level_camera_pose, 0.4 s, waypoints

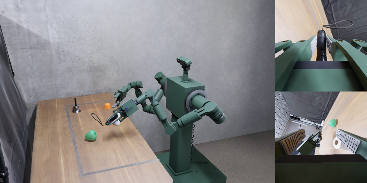R -185 731 1746, -35 10 -93, -21 96 19, 85. L -192 765 1489, -81 50 -31, -57 -79 22, 26. Base. Camera 906, 0 34 94, 100 0 0
R454683687465510407479596519085 L452691622419550469443421522026 B500500500

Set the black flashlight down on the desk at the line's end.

L453675642405530488469405508012
